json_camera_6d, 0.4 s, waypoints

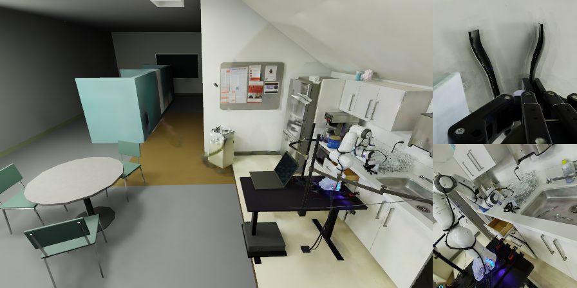R 1791 319 2417, 19 90 39, -98 16 13, 8. Camera 2036, 0 -91 -41
{"arm": {"position": [1.791, 0.319, 2.417], "rotation": [-0.051, 0.408, -0.911, -0.979, 0.157, 0.126], "gripper": 0.008}}

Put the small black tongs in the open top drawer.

{"arm": {"position": [1.769, 0.280, 2.422], "rotation": [-0.054, 0.408, -0.912, -0.980, 0.156, 0.127], "gripper": 0.000}}
